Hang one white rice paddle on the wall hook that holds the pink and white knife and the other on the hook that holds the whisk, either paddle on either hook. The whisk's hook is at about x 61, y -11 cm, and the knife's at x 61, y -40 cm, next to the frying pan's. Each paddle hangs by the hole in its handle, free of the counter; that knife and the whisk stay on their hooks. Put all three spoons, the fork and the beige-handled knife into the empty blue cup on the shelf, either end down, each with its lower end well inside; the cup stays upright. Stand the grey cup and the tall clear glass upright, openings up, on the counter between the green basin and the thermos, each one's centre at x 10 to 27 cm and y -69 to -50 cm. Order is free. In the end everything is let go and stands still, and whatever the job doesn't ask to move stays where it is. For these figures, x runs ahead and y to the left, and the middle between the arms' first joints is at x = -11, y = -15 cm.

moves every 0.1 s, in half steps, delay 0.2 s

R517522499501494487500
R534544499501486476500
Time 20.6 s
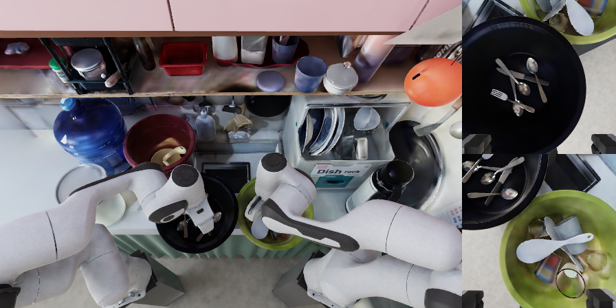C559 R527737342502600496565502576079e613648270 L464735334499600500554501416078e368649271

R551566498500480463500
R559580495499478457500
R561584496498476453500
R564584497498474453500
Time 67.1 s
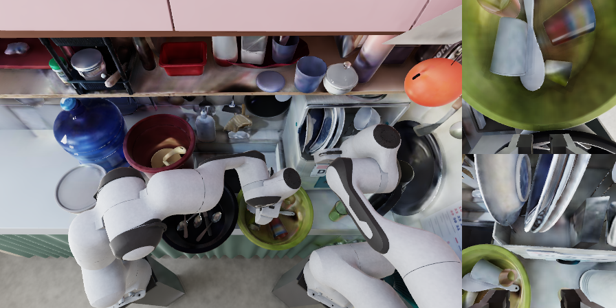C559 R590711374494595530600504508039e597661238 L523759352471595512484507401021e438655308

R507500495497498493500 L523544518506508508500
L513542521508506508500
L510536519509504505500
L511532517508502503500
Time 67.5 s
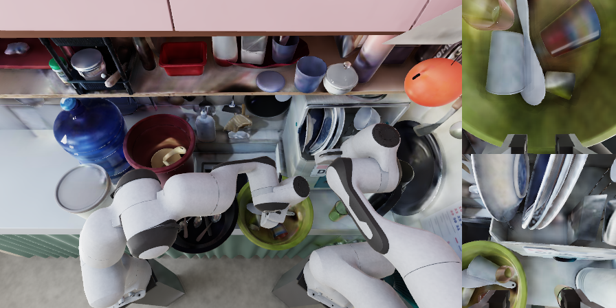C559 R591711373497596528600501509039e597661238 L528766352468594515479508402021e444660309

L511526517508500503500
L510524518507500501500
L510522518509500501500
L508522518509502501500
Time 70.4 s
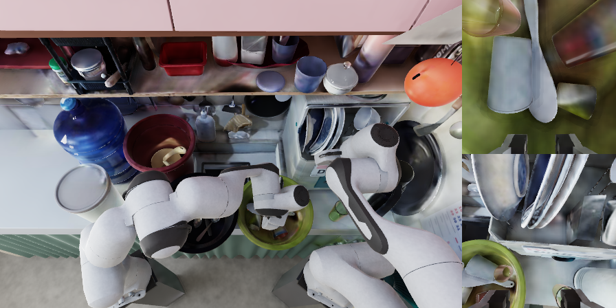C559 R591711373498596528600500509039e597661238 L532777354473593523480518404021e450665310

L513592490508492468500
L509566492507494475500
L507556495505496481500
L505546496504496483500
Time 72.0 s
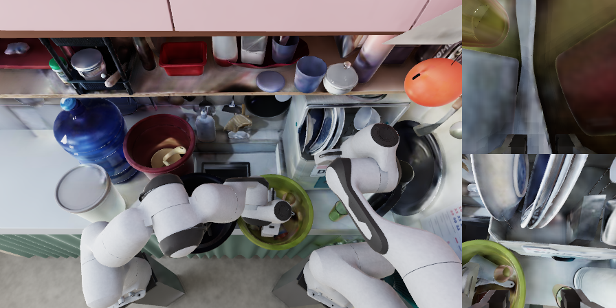C559 R591711373498596528600500509039e597661238 L534801355490595528488527404021e457673312

L504508500
L504506500
L504506500
L503506501
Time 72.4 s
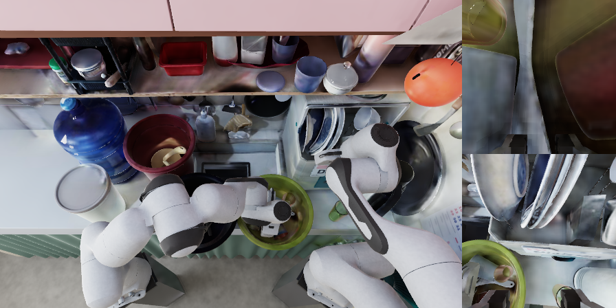C559 R591711373498596528600500509039e597661238 L534802355490595528489527405021e458674312

L500506500
hold
hold
hold
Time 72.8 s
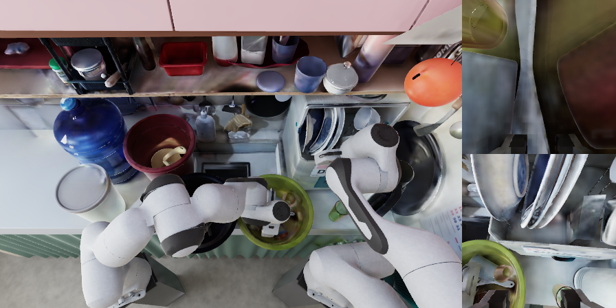C559 R591711373498596528600500509039e597661238 L535803355492596529489528404021e458674312

hold
L498498501500500500495
L499498503500500500495
L497496503
L498494505
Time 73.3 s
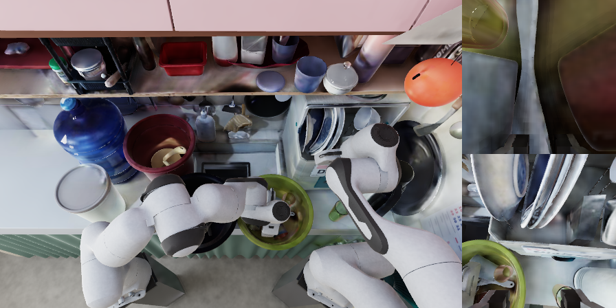C559 R591711373498596528600500509039e597661238 L535803355492596529489528405018e458675312

L499490507
L500488511
L501486513
L502482514501502502500
L502480514501504502495
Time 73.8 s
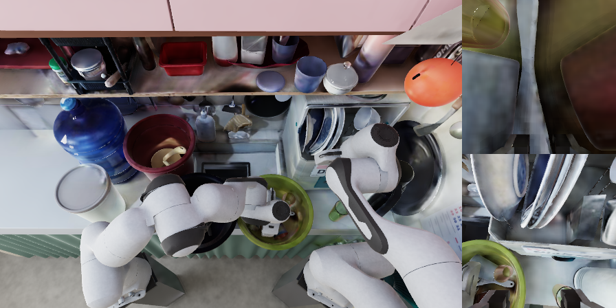C559 R591711373498596528600500509039e597661238 L535803356493595529490528405018e458674313

L500480515503506503495
L498478516503508503494
L494480516504510505500
L485480515503514507500
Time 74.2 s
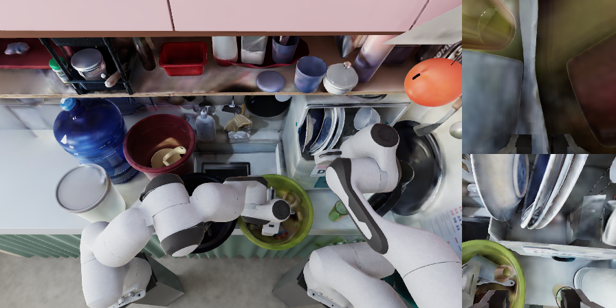C559 R591711373498596528600500509039e597661238 L535801357493595530489529405013e457674313

L478478516505516507500
L469474515506518508500
L465470515506518508500
L463468511505516507500
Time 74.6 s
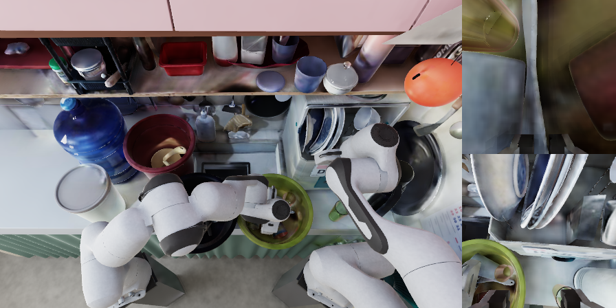C559 R591711373498596528600500509039e597661238 L535800358494594533483532407011e457673313

L466468508504516505500
L469470504504514505500
L473472503502514506500
L476474499502514506500
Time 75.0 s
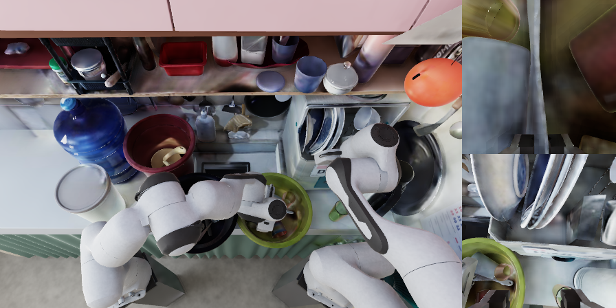C559 R591711373498596528600500509039e597661238 L531798361494593536478534409011e455671312

L482476499502512504500
L486480497502508504500
L490482496501506502500
L491482495501506502500
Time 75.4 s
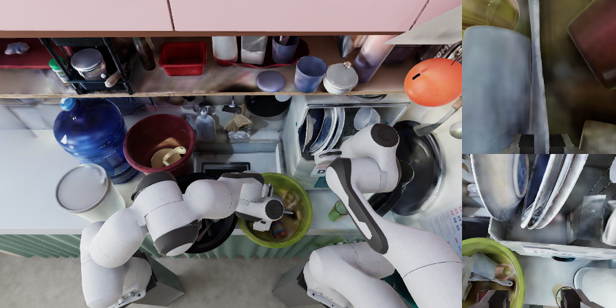C559 R591711373498596528600500509039e597661238 L529797361494593537474535410011e454670312

L491484495501506502500
L492484497
L494484496
L495488498
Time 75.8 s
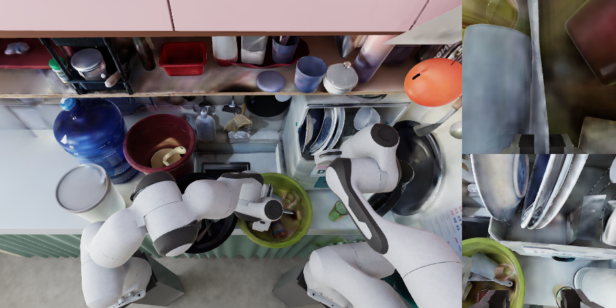C559 R591711373498596528600500509039e597661238 L528796361494593538473535410011e453669312

L497492499
hold
hold
L500504500
